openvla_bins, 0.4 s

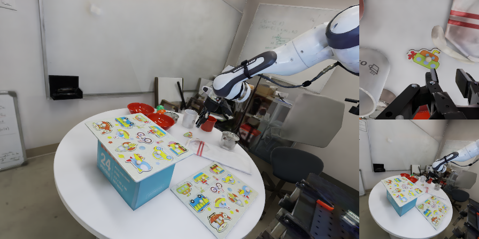R 98 27 942, -47 78 42, -12 41 -90, 31. Camera 485, 24 -88 -42

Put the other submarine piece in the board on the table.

126 137 136 129 126 130 88
